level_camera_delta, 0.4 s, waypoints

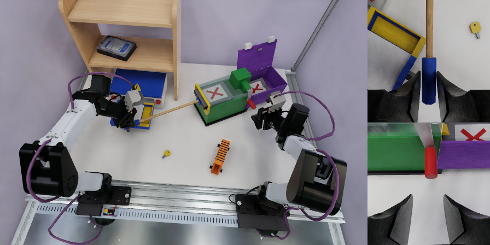R 334 769 513, -36 38 85, 92 -1 39, 45. L -191 743 458, 62 74 26, 41 -2 -91, 21. Camera 888, 2 85 52, 100 -2 0

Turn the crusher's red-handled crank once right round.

R500500500500500500499 L500498505502499500479
